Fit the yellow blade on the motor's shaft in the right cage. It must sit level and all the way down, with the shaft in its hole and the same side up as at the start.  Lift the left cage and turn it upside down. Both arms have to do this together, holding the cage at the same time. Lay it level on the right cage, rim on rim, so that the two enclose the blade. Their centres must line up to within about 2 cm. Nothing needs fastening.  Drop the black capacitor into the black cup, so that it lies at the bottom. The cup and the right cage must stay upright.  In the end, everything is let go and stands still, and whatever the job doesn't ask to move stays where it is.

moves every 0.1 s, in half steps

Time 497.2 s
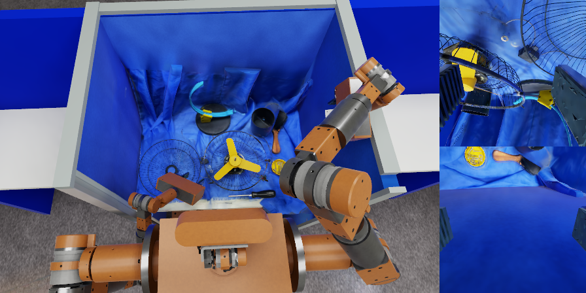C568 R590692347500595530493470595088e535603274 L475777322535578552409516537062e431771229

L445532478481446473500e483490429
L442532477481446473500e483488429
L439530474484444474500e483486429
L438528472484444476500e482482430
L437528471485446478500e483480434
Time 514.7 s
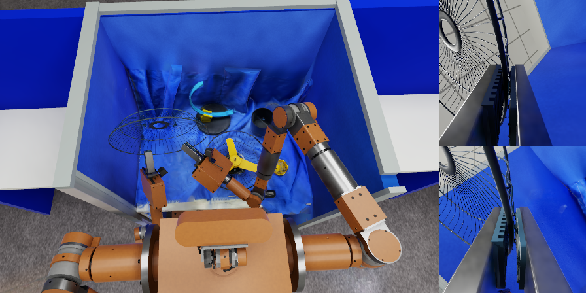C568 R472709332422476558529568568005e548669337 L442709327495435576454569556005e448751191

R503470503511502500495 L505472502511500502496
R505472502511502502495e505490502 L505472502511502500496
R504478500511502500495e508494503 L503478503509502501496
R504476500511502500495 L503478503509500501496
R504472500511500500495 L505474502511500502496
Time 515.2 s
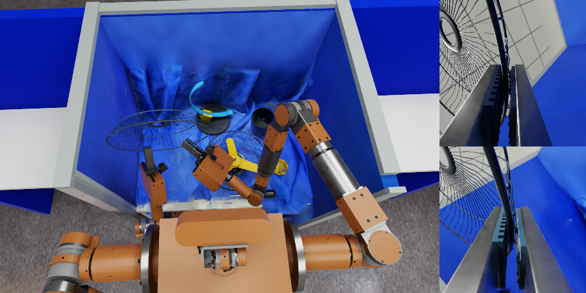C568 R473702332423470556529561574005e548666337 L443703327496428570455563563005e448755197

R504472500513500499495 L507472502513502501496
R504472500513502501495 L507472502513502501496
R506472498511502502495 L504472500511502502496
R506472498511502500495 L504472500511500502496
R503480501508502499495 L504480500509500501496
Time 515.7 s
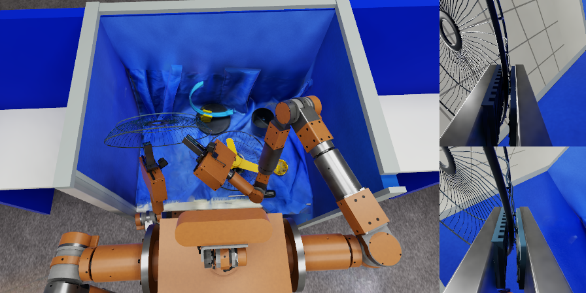C568 R474695332424463553530553579005e548661336 L444696328498421562455556570005e447759203

R504480499509500501495 L506480500509500501496
R505474496513500501495 L506476500511500500496
R506472498513502501495e507486502 L506472500513500501496
R506472498513502499495e510486503 L507472497513502501496e491516531
R507472497513500499495 L507472497513502501496
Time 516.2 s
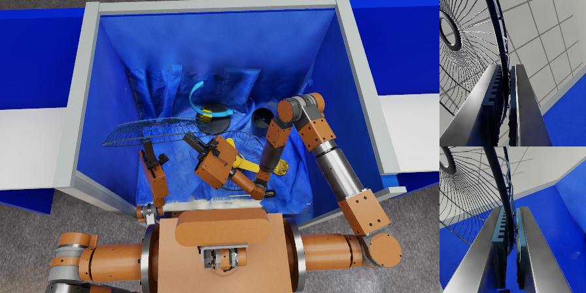C568 R476688331425457550530544584005e549657336 L446689327498415553455548576005e447761210

R507472497513500501495 L508474499513500501496
R507472495513502501495 L507474497513500501496
R506474493513502501495 L507474495513500501496
R506472493513500501495 L509474495513500501496
R507472495513500501495 L509472496513500501496
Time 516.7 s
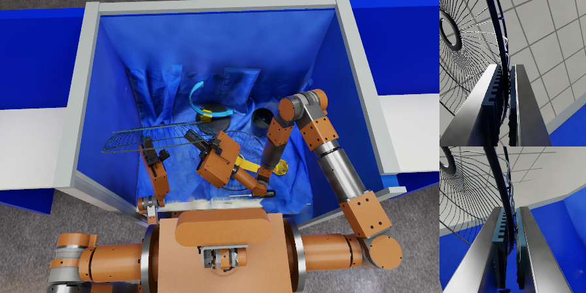C568 R478681330426450545531534589005e548652334 L448683326500409542455538581005e447764217

R509472495515500501495 L509472496515500501496
R507482495511500500495 L505480496511500502496
R507482495511500500495 L507480495511500502496
R508476493513500501495 L510476494513500501496
R508474493515500501495e508484499 L510474494515498501496
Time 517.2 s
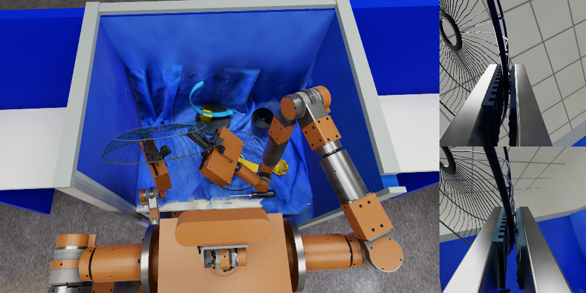C568 R480675328426445539531523592005e548647332 L450676325501405531455527585005e447766226

R508474493515500501495e510484498 L510474492516498502496
R509476495513500501495 L509476495516498502496e494508539
R510476494516498502495 L510476494516498502496
R512476493516498502495 L512476493516498502496
R512476493518498502495 L512474491516498502496
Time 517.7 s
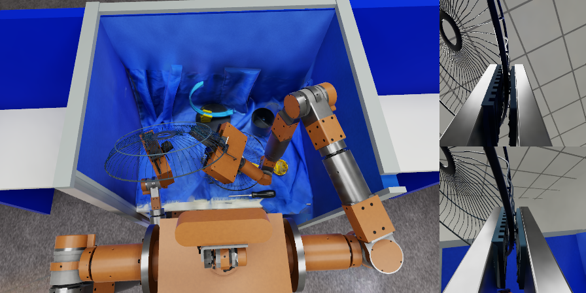C568 R483668326427439529529511595005e549642331 L452670323502401516454514588005e447767236

R510474492518498502495 L512474491518498502496
R509480495513500501495 L510480494513498501496
R509480496511498502495 L511480496513498501496
R511478496516498502495 L512478493516498502496
R513476495516498502495 L514474492516498502496
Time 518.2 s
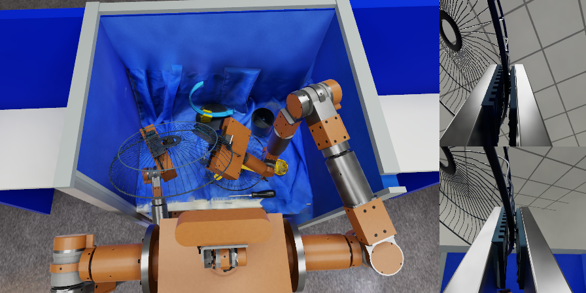C568 R486662325428434519528498596005e550637329 L455664321504400503453500588005e448767246

R512476493516498502495 L514474492516496502496
R511480496513498501495 L510480494513498501496
R512482498513498499495 L511482496513498501496
R514478497513496501495 L516478496515496501496
R514474497516496502495 L516474496516496502496
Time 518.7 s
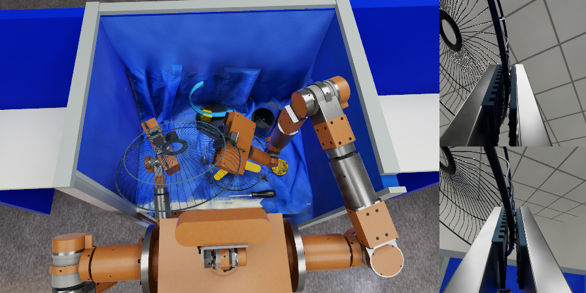C568 R489657323428431510526486595005e551632327 L458659320505401491451489587005e449766255

R514474497516496502495 L515474494516496502496
R513478499513496501495 L513478495513496501496
R513478499511496502495 L515478499511496502496
R513476501512498504495 L516476498514498503496e492492546
R515476501514498503495 L516476498514498503496e491490549
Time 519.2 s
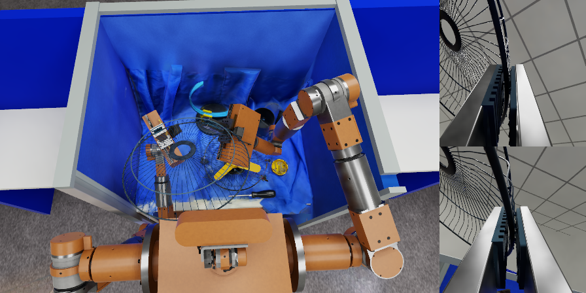C568 R493651323430428498524474593005e553627324 L463652319507403477449477583005e449763268

R515476501513496501495 L516476496513496501496
R513476501513496501495 L516474496513496501496
R511480500509498501495 L513480499511498502496
R511480502509498501495 L513482499510498503496
R514478503511496502495 L515478501511496502496
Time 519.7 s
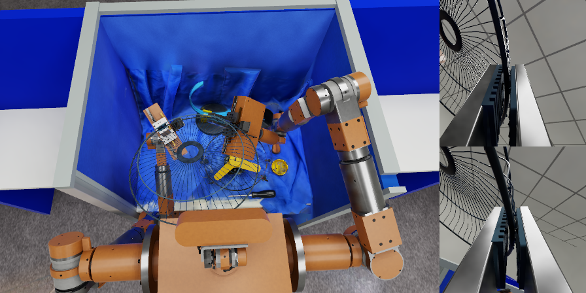C568 R496645323431428488522464591005e556622322 L466647318510406467447467578005e449759278

R514476503511496502495 L517476500511496502496
R514474503511496502495 L515476501511496502496
R514474503511496502495 L515476501511496502496e491482542
R514476503511496502495 L515474501511498502496e489482543
R511482502507498502495 L513482499509498501496
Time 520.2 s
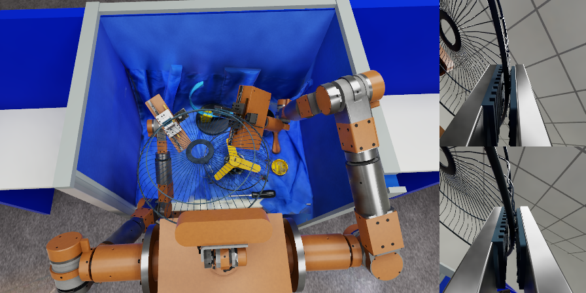C568 R500639324433429479520455587005e559618321 L470641318512410458445458573005e448755287

R504492500 L506492500
hold
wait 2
R501500502500500500532
R500500500500500500532
R500500500502500499525
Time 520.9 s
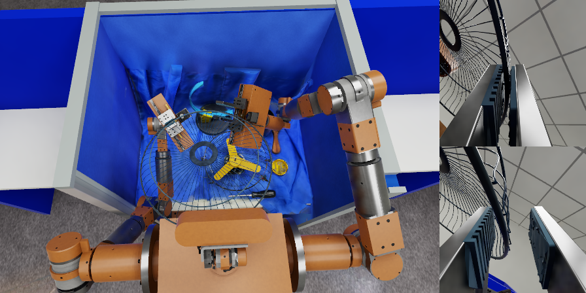C568 R500638324433429478519455587030e559617320 L471641318514411456446456572005e448754289

R500500500500500500512
hold
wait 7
R497502499508500493500e502492493
R491510499527500477500e506472476
R491522505552502456500e511448455
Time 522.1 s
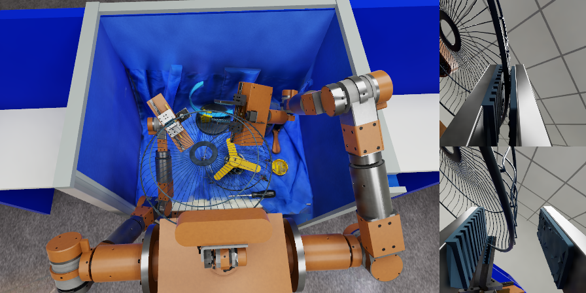C568 R499640324425442469512441580037e560612316 L471641318514411456446456572005e448754289

R503534525571506439500e515432434
R530538555583516425500e519422416
R564528587589524421500e521422404
R598502610588532423500e522430401
R617474616579534431500e522442406
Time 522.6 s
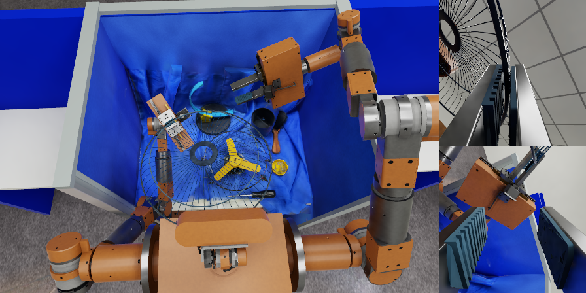C568 R514648344408530475464409521037e565595296 L471641318514411456446456572005e448754289

R614456595561530447500e518458424
R576462559538520470500e510476453
R529480521515508490500e503492480
R505496502
hold
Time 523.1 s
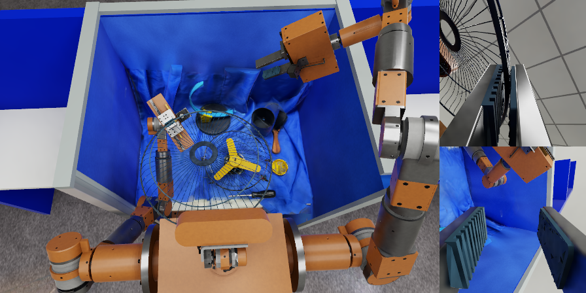C568 R527642355414551495449414506037e567590286 L471641318514411456446456572005e448754288

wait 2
L501504502497500497496e499506492
L501514504488496492496e496518474
L505528509477494485496e494534446
L511540513464492479496e492542424
L521554520456490480496e489546406
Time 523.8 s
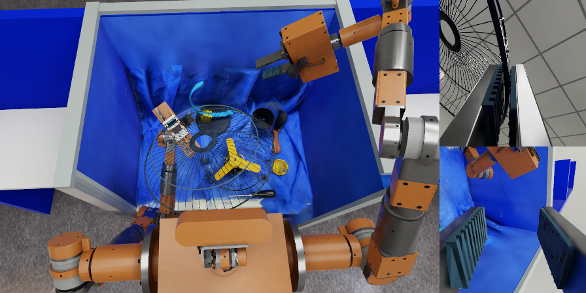C568 R527642355414551495449414506037e567590286 L473646320503403476437480575005e447760276

L528564522451490485496e488542397
L532568522449490490496e488536395
L535566519453492495496e489528404
L532556511461496498496e490518424
L523536504477498500496e494510451
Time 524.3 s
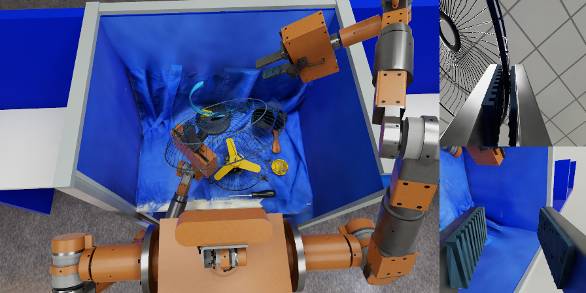C568 R527642355414551495449414506037e567590286 L481662325496401516431514571005e445768254

L509516501492500501496e499504481
hold
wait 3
L502502499e501500497
L505504502499496503496e497502499
L510510505496490506496e489504500
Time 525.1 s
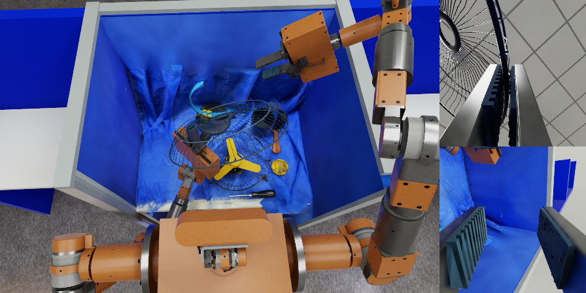C568 R527642355414551495449414506037e567590286 L482663326497402519429515569005e444769252

L515516505495484510496e482506498
L520522507495482515496e475508497
L523528508492478518496e469510497
L527534509493474522496e464510497
L531540509495472526496e463510497
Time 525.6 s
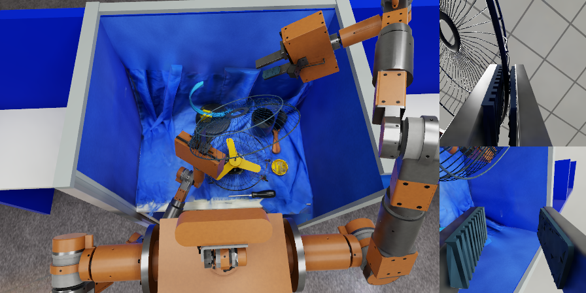C568 R527642355414551495449414506037e567590286 L488670328509404526414506551005e436771251

L532546511494470528496e458510497
L533550509494468530496e454510496
L533556509495466532496e451510495
L533562509497464536496e450510493
L534568506500464539496e448508494
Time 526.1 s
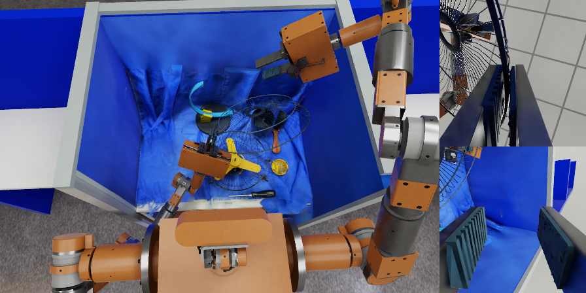C568 R527642355414551495449414506037e567590286 L497685331528411536405479521005e424773250

L532574505501466540496e447506495
L530578506502466540496e446506493
L527580503505466541496e446504493
L526582501506468543496e446502493
L521584498506470543496e445500491
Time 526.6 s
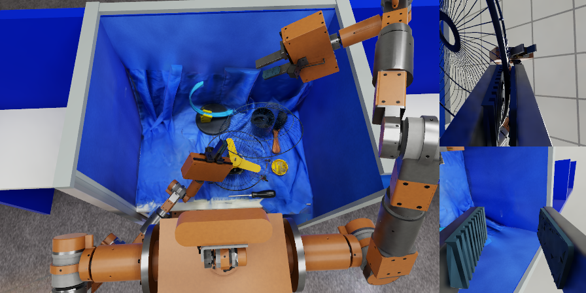C568 R527642355414551495449414506037e567590286 L505706332547424545418443491005e410774249

L518584495508472542496e447498490
L513580495509474541496e451498491
L511578496509478539496e454496492
L506574493510480537496e457496493
L503568492511484534496e461496494
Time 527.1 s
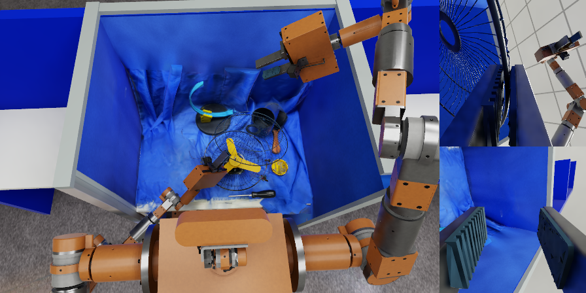C568 R527642355414551495449414506037e567590286 L508727331562441551448420470005e399774247

L502562493510486531496e467496493
L502552493507488525496e472496494
L502542493506492521496e479496495
L500530496506494515496e484498498
L499516496503496507496e491498499
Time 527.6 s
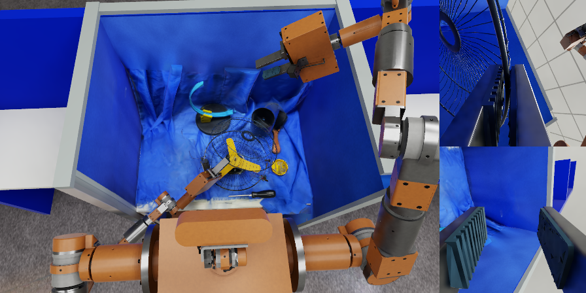C568 R527642355414551495449414506037e567590286 L508739330568450554468414461005e392773245

L499506498e497500499
hold
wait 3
L498506494
L495514491
L495518491
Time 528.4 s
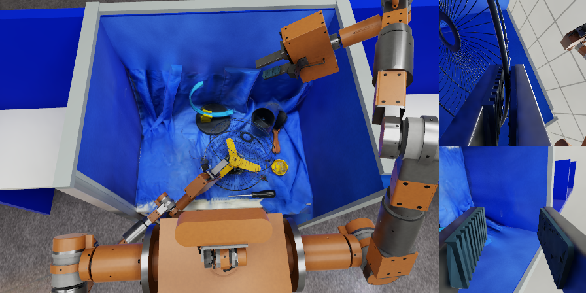C568 R527642355414551495449414506037e567590286 L507740329568450554468414461005e392773244

L495516491
L495514493
L495512493
L497512493
L498510494
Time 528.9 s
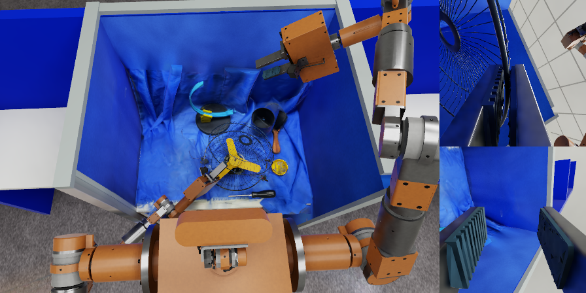C568 R527642355414551495449414506037e567590286 L506744327568450554468414461005e391773242

L496510495
L497508497
L499508496
L499506496
L499506496
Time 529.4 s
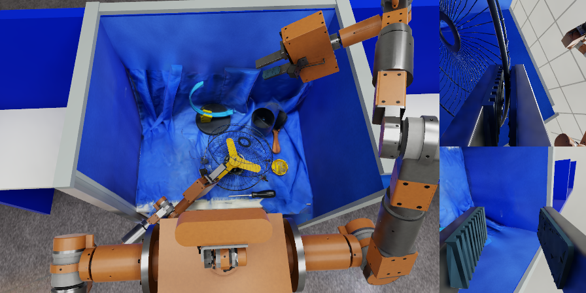C568 R527642355414551495449414506037e567590286 L505745326568450554468414461005e391772241

L499506496
L499506498
L497504499
L497504499
L499504498
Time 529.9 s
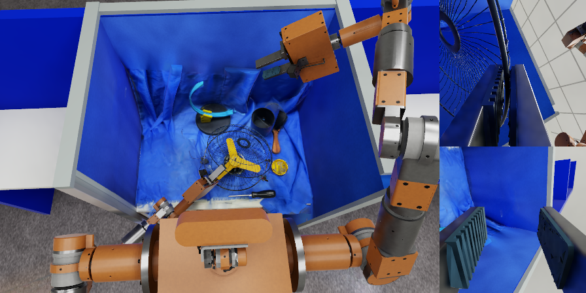C568 R527642355414551495449414506037e567590286 L505747325568450554468414461005e390772241

L499504498
L499504498
L499504498
L499504498
L499504498
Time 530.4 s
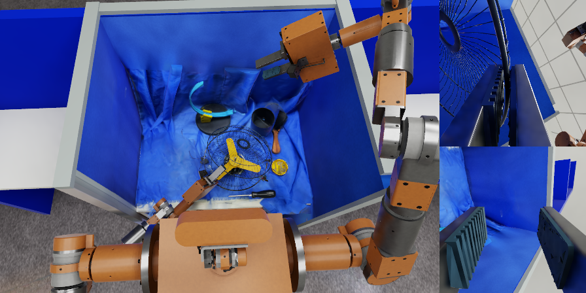C568 R527642355414551495449414506037e567590286 L505748325568450554468414461005e390772240

L497504499
L497504497
L499504498
hold
hold
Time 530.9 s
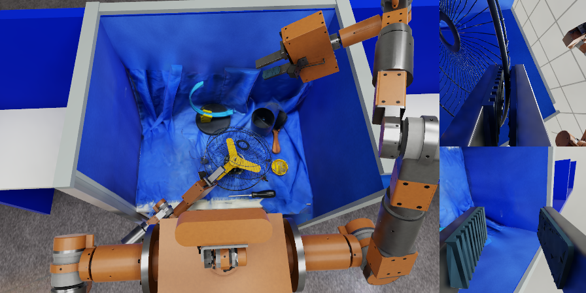C568 R527642355414551495449414506037e567590286 L504749324568450554468414461005e390772239

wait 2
L500502500503500501506
L499504498
L496514495491500505500
L492524490485500510500
L492524490485500512500
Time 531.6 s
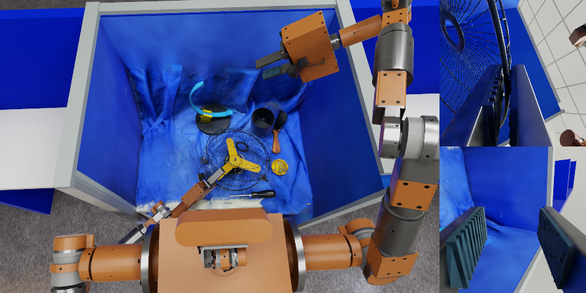C568 R527642355414551495449414506037e567590286 L504751323570456556473411465005e387771237

L492522490485500512500
L492526490483500513506
L493524492487500509500
L493524492487500509506
L493528492483500513500
